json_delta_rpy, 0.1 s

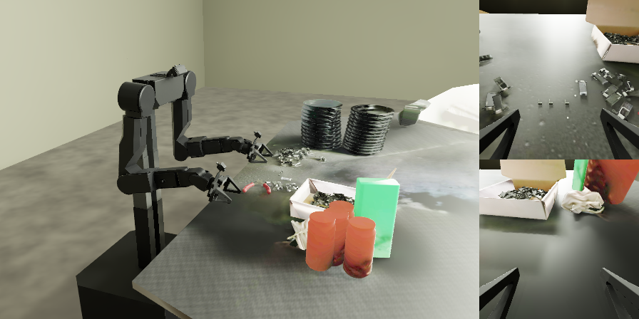R 441 -231 72, 94 -1 -35, -1 -100 2, 99. L 448 225 79, 94 -1 -33, 0 -100 2, 99. Camera 994 -1665 787, -32 88 -34, 94 34 0

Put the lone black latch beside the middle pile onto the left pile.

{"right": {"position": {"x": -0.1, "y": 0.0, "z": -0.2}, "rotation": {"roll": 0.0, "pitch": 0.1, "yaw": 0.0}}, "left": {"position": {"x": 2.3, "y": -0.7, "z": 1.0}, "rotation": {"roll": 0.8, "pitch": 0.4, "yaw": -0.9}}}
